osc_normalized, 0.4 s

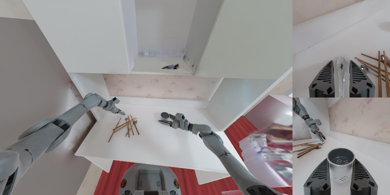R 547 -129 56, 63 68 -37, 74 -68 1, 101. L 643 293 21, 38 -33 -87, -66 -75 0, 68. Base. Camera 55 23 699, 78 1 -63, 0 -100 -1

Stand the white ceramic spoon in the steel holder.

[0.000, 0.000, 0.000, 0.000, 0.000, 0.000, -0.59, -0.001, -0.002, -0.017, -0.004, 0.001, 0.002, -0.15, 0.000, 0.000, 0.000]
